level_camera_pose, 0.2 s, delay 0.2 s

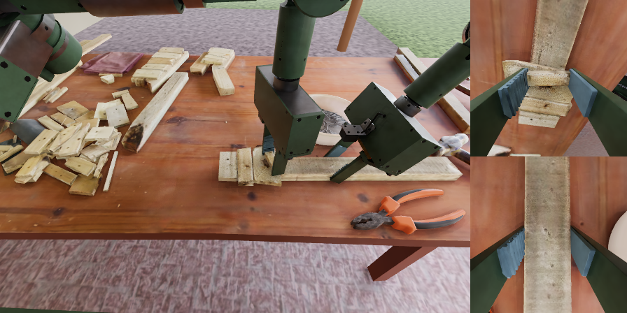R 201 335 302, -43 90 1, 0 -1 100, 48. L 73 308 299, 0 100 -1, 23 -1 -97, 50. Base. Head 2 45. Camera 351, 0 71 70, 100 0 0
R550584326457590501500499600048 L518577325500600499523499403050 B500500500 E500500

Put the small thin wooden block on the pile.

R551584325457590500500500600003 L518577325500600500523500403004
